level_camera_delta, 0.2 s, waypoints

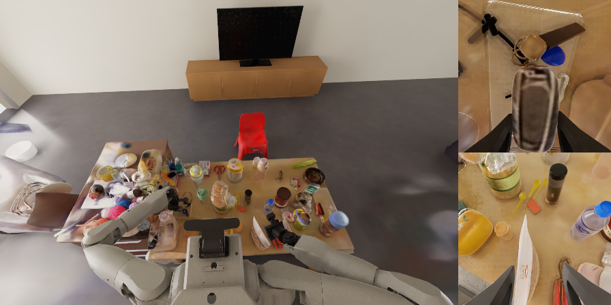R 204 1091 355, -35 71 62, 87 0 49, 46. L -418 1305 553, 0 100 -5, 11 -5 -99, 42. Camera 1395, -1 77 64, 100 2 0

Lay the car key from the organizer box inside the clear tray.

R498501499500500500501 L493520500501500497489
